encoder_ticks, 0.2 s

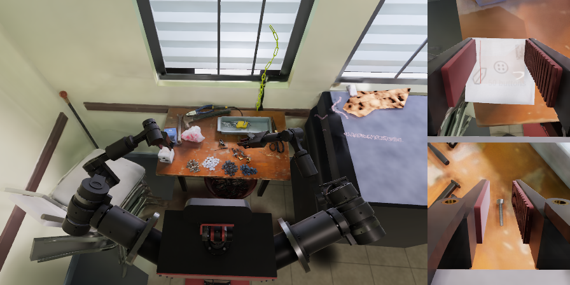R joints -74 77 97 -92 50 71 -36, 581 -128 31, 35 53 -77, 83 -55 -1, 21. L joints 45 68 -59 -98 -41 103 -55, 500 309 87, 23 1 -97, -13 -99 -4, 46. Camera -178 -2 1271, 52 3 -85, 3 -100 -1
1202,2928,3156,998,2621,2860,1637,21,2560,2824,1382,939,1586,3222,1422,46

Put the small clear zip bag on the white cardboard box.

1200,2930,3154,1009,2623,2852,1629,23,2560,2823,1382,939,1586,3221,1422,62
